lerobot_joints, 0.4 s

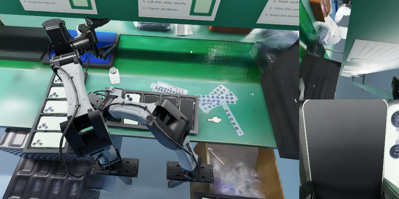R joints 66 115 86 -43 30 63, 261 199 76, 56 4 -83, -3 -100 -6, 70. L joints 28 86 85 -11 75 -90, 398 195 404, 67 -74 -6, 20 10 97, 97. Camera -126 16 832, 51 2 -86, 7 -100 1
{"right_j1.pos": 65.6, "right_j2.pos": 115.3, "right_j3.pos": 86.3, "right_j4.pos": -43.2, "right_j5.pos": 29.6, "right_j6.pos": 63.2, "right_grip.pos": 72, "left_j1.pos": 28.0, "left_j2.pos": 86.4, "left_j3.pos": 84.8, "left_j4.pos": -11.4, "left_j5.pos": 75.1, "left_j6.pos": -90.1, "left_grip.pos": 99}

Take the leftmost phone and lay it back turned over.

{"right_j1.pos": 65.9, "right_j2.pos": 116.8, "right_j3.pos": 88.3, "right_j4.pos": -43.8, "right_j5.pos": 31.3, "right_j6.pos": 62.4, "right_grip.pos": 60, "left_j1.pos": 28.0, "left_j2.pos": 86.4, "left_j3.pos": 84.8, "left_j4.pos": -11.4, "left_j5.pos": 75.1, "left_j6.pos": -90.1, "left_grip.pos": 100}
